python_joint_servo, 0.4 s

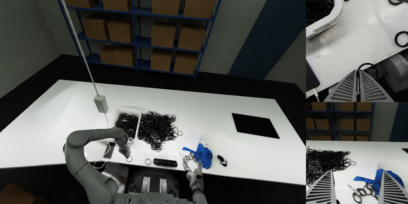R joints -143 4 8 -165 4 -24 6, 355 -262 228, 93 -1 -37, -1 -100 1, 119. L joints -53 56 149 -116 -130 49 29, 371 271 90, 0 0 -100, -45 -89 0, 6. Camera -51 35 1280, 68 5 -73, 10 -99 3
right.servo_j([-2.501, 0.072, 0.144, -2.886, 0.077, -0.415, 0.098])
right.gripper.move(0.119)
left.servo_j([-0.923, 0.977, 2.599, -2.032, -2.267, 0.863, 0.502])
left.gripper.move(0.006)

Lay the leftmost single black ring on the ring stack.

left.servo_j([-0.804, 0.857, 2.478, -2.015, -2.285, 0.838, 0.526])
left.gripper.move(0.000)
